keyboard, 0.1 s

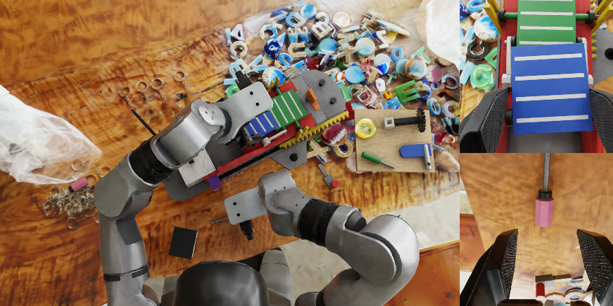R 85 788 84, 6 100 2, -31 0 95, 47. L 40 710 224, 50 82 27, 46 0 -89, 61. Camera 846, 0 97 23, 100 0 0

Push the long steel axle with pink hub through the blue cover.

L> x41
